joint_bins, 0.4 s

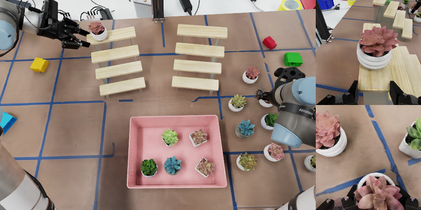R joints 67 -68 134 -179 -89 -3, 526 -445 20, 36 -13 -93, -34 -94 0, 62. L joints -71 -126 -79 -76 41 105, 744 283 177, 13 -76 -64, -98 -17 0, 51. Camera 165 -18 802, 41 3 -91, -1 -100 -4

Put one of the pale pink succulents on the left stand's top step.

128 112 126 146 128 129 64 128 128 128 128 128 128 33
